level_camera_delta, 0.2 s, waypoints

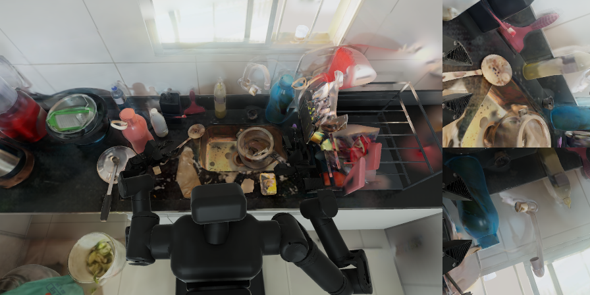R 293 917 553, -18 10 98, 31 -94 16, 56. L -232 1092 574, 60 47 65, 68 14 -72, 41. Camera 1185, 0 89 46, 100 0 0

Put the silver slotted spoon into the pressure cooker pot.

R501500501500500500499 L452512460487487489502
